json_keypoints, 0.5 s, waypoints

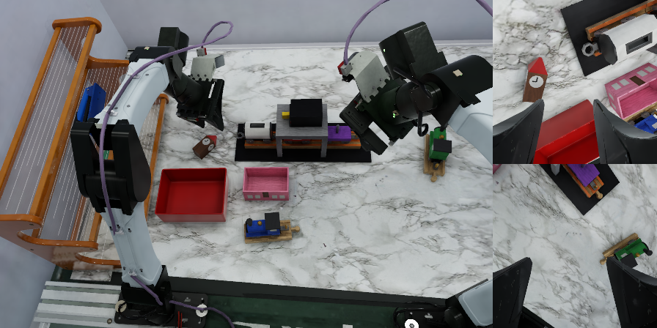R 314 -141 223, 41 31 -85, 76 -64 13, 83. L 413 224 108, 23 -37 -90, -32 -90 29, 53. Camera -128 5 865, 49 14 -86, 8 -99 -12
{"right": {"points": [264.2, -178.7, 325.5, 274.9, -107.8, 216.2, 353.0, -174.2, 229.8]}, "left": {"points": [385.5, 267.9, 215.7, 401.8, 190.8, 118.2, 424.9, 256.4, 97.2]}}

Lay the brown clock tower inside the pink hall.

{"right": {"points": [261.2, -186.7, 329.2, 277.4, -112.3, 222.9, 351.5, -184.3, 234.7]}, "left": {"points": [377.0, 278.6, 168.0, 387.3, 228.7, 53.6, 430.7, 286.2, 55.1]}}
